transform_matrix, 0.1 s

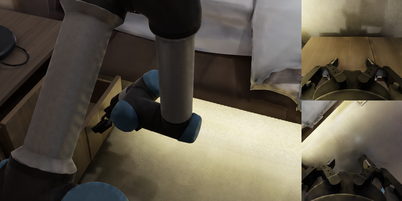R 329 -247 554, 0 0 -100, -67 -74 0, 85. L 474 512 134, 0 67 -75, -100 0 0, 85. Camera -233 75 965, 69 26 -67, 35 -94 0
right matrix: 0.743 -0.669 0.000 0.329 -0.669 -0.743 -0.001 -0.247 0.001 0.000 -1.000 0.554; gripper: 0.085
left matrix: 0.001 -1.000 -0.004 0.474 -0.746 -0.003 0.665 0.512 -0.665 0.002 -0.746 0.134; gripper: 0.085

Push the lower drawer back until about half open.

left matrix: 0.001 -1.000 -0.004 0.475 -0.744 -0.003 0.668 0.532 -0.668 0.003 -0.744 0.134
